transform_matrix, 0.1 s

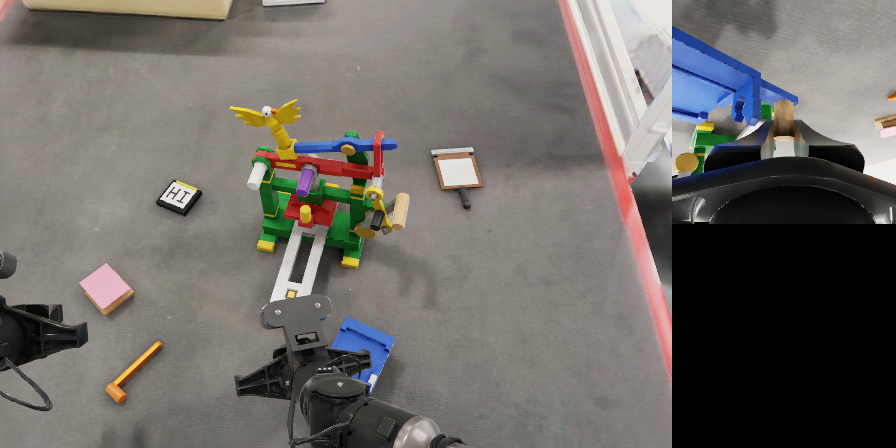R 288 34 97, 54 27 -80, -32 94 10, 16. L 277 310 231, 65 2 -76, -2 100 1, 31. Camera 22 -23 795, 56 0 -83, 1 -100 0
right matrix: -0.781 -0.318 0.537 0.288 -0.200 0.943 0.267 0.034 -0.592 0.101 -0.800 0.097; gripper: 0.016
left matrix: -0.757 -0.020 0.653 0.277 -0.012 1.000 0.017 0.310 -0.653 0.006 -0.757 0.231; gripper: 0.031

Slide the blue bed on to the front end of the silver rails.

right matrix: -0.731 -0.390 0.560 0.276 -0.275 0.919 0.281 0.064 -0.624 0.051 -0.780 0.088; gripper: 0.000
